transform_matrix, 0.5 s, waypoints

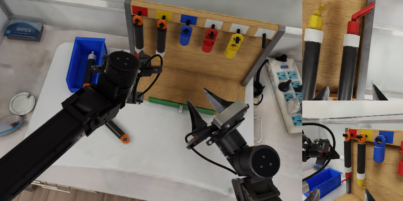R 392 -58 261, 69 70 18, 72 -70 -3, 48. L 497 123 244, 90 1 -44, -9 98 -16, 50. Camera 120 1 817, 40 8 -91, 19 -98 0
right matrix: -0.106 0.718 0.688 0.392 -0.146 -0.695 0.704 -0.058 0.984 -0.026 0.178 0.261; gripper: 0.048
left matrix: -0.431 -0.088 0.898 0.497 -0.182 0.983 0.009 0.123 -0.884 -0.159 -0.440 0.244; gripper: 0.050

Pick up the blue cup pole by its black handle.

right matrix: -0.100 0.728 0.678 0.393 -0.144 -0.685 0.714 -0.062 0.985 -0.026 0.173 0.261; gripper: 0.049
left matrix: -0.334 -0.451 0.828 0.471 -0.728 0.681 0.078 0.128 -0.599 -0.576 -0.556 0.219; gripper: 0.051
